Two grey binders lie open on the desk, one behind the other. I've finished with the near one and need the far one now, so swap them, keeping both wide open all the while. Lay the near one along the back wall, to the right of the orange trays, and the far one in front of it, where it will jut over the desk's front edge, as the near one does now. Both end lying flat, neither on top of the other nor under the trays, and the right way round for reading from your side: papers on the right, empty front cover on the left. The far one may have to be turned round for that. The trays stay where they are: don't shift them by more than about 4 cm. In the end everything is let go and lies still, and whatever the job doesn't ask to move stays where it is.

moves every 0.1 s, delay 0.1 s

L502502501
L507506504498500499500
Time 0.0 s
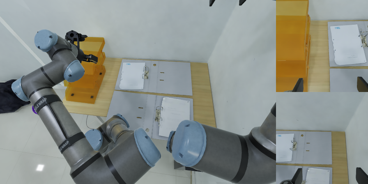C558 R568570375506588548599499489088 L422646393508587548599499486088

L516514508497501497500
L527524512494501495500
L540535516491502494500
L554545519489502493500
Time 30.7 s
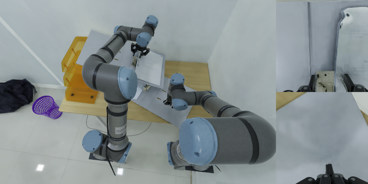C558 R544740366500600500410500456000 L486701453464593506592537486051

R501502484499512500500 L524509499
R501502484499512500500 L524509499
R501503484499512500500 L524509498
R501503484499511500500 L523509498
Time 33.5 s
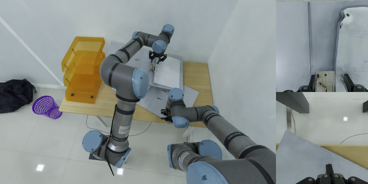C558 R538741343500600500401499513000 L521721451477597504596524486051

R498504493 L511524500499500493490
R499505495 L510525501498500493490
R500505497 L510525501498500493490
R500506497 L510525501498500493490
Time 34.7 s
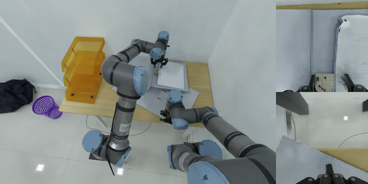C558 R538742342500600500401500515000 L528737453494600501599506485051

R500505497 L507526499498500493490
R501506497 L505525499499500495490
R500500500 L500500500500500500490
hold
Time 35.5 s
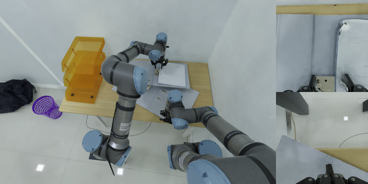C558 R538743342500600500401500515000 L529739453498600501599503485051

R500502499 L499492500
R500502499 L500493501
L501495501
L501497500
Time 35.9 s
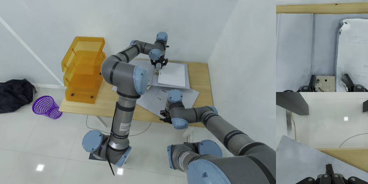C558 R538743342500600500401500515000 L528737453497600501599503485051

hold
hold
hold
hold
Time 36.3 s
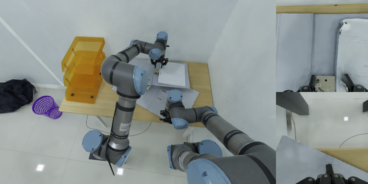C558 R538743342500600500401500515000 L528737453497600501599503485051

hold
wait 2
R500494502501496500540 L500498499
R499488503501493500540 L499495499
R499482505501489500540 L499491498
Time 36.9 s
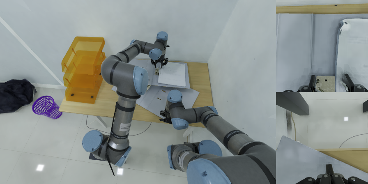C558 R538743341500600500401500513001 L529737453497600502599503485051

R499478506501487500540 L499489497501500501490
R499481505501489500540 L499490497
R499482505500490500540 L499487496503500502490
R499483505500490500540 L499484496504501503490
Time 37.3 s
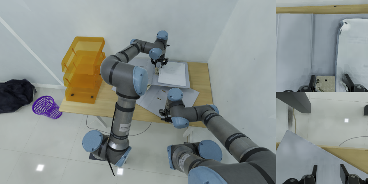C558 R538738343500600500400500504041 L528734452496600502599504485051

R499483505500490500540 L499481495505501504490
R499483505500490500535 L500478495506501505490
R499483505500490500520 L500477494507501505490
R499483505500490500509 L500476494507501505490
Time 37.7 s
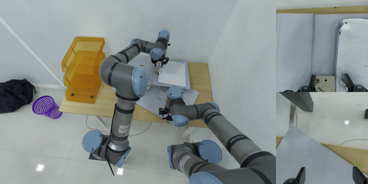C558 R537735344500600500400500496081 L528730451493600507599508485051

R499486504501492500507 L500480495506501504490
R499486504501492500500 L499480495507501504490
R499485505501492500500 L498480495507501505490
R499484505500491500500 L498478495507501505490
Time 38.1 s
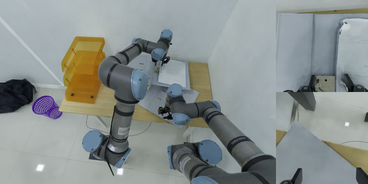C558 R537731344500600500401500488088 L528725450490599512598512485051

R499484505500491500500 L498477495508501506490
R499483505500490500500 L498476495508500506490
R499483505500490500500 L498476495508500506490
R499485504500492500500 L498479496507500505490
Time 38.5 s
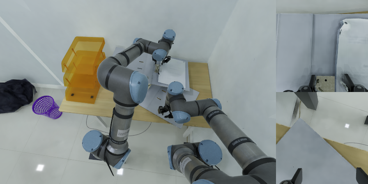C558 R537728345500600500402500481088 L528719449485597519597518485051

R499487504500493500500 L497481496506500505490
R499489503500493500500 L497483497505500504490
R499491503500494500500 L496485497504500504490
R499492503501494501500 L496486498504500503490
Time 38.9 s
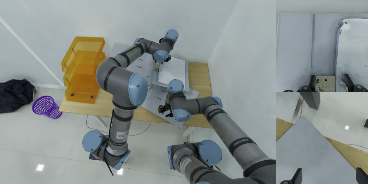C558 R537725346500600500403500475088 L527715448481595524596522486051

R499493503501495501500 L496488498504500503490
R499493503501495501500 L496489499503500503490
R500494503500496500500 L497490499503500503490
R500494503500496500500 L497491499503500503490
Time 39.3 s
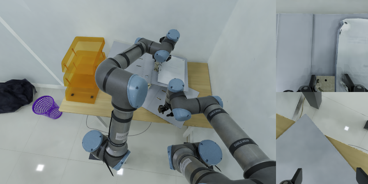C558 R537724347500600500404500471088 L526712447479594526596525487051

R500495502500497500500 L497492499502500502490
R500495502 L497492499502500502490
R500496502500497500500 L498493499
R500496502 L498493499
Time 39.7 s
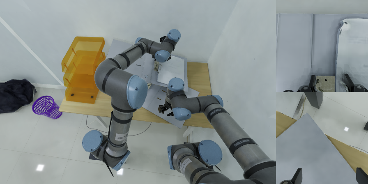C558 R537723347500600500405500468088 L526710447477593528595527487051

R500496502 L498494499501500502490
R500496502 L498495499
R500496502500498500500 L498496499501500502490
R500496502 L498495499
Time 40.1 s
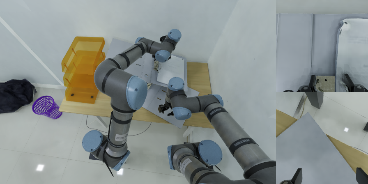C558 R537722347500600500406500467088 L525709447476593529595528488051

R500496502 L499495500502500501490
R500497502501498500500 L499495500
R500497501 L498496499
R500497501 L498496500501500501490
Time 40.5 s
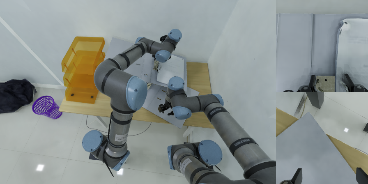C558 R537722347500600500406500465088 L525708447476592530595529488051

R499497501501498500500 L498496499
R499497501 L498496500501500502490
R499497501 L499496499
R500497502 L499497499
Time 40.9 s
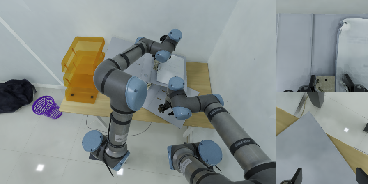C558 R536721347500600500407500464088 L525707447475592531595530488051

R500497502 L499497500
R500498501 L500498500
R500498501 L500498501
L500498501
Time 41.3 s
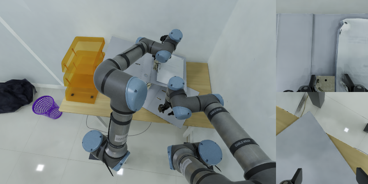C558 R536721348500600501407500464088 L525706447474591531594531488051

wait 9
L491498502
L467489510
L431477518
L390464525
L403468521
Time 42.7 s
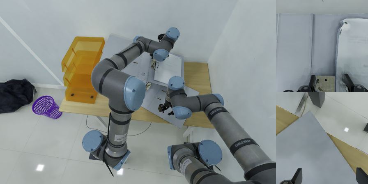C558 R536720348500600501407500464088 L515703450474591531594531488051

L374461518
L405471511
L376464505500500501490
L353459496501500503490
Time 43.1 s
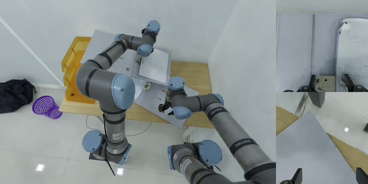C558 R536720348500600501407500464088 L488694454474591531594531488051

L378466494
L363464484501500503490
L401475484
L391473476501500503490
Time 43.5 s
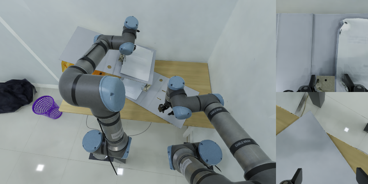C558 R536720348500600501407500464088 L455685452471590532593534488051

L390474469501500504490
L394476465501500504490
L413481468501500503490
L441488476
